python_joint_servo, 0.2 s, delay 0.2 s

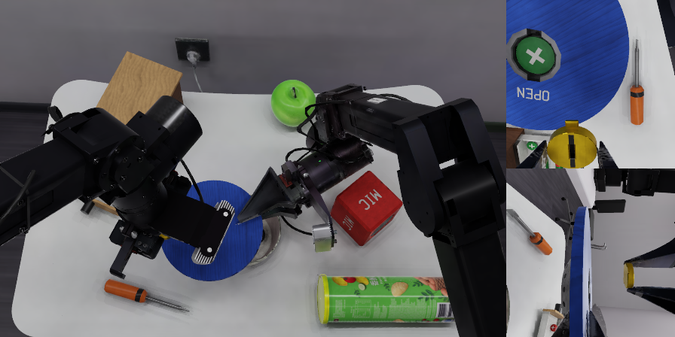R joints 23 145 99 -86 -77 137, 289 -6 127, -51 85 -15, -5 14 99, 8. L joints -38 95 72 -59 0 75, 258 106 172, 5 -9 -99, -92 39 -8, 30. Camera 7 0 865, 43 -2 -90, 0 -100 2
right.servo_j([0.397, 2.538, 1.737, -1.500, -1.344, 2.400])
right.gripper.move(0.008)
left.servo_j([-0.665, 1.655, 1.252, -1.038, -0.002, 1.317])
left.gripper.move(0.030)

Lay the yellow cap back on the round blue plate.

right.gripper.move(0.000)
left.servo_j([-0.717, 1.722, 1.352, -1.048, 0.004, 1.366])
left.gripper.move(0.020)
